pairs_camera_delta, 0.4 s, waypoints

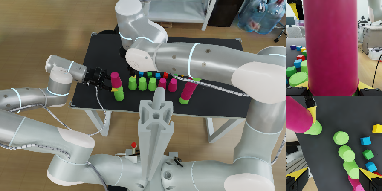R -34 -133 929, -2 51 86, 39 -79 47, 72. L -156 -57 994, 93 29 22, -15 85 -50, 53. Camera 962, 0 -51 -86

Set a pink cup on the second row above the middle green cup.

R: position x=-119 y=+13 z=-39 rotation rx=+2.5 ry=-4.6 rz=+2.4 grip=+1 | L: position x=+1 y=+0 z=+0 rotation rx=+0.0 ry=-0.1 rz=+0.0 grip=-6
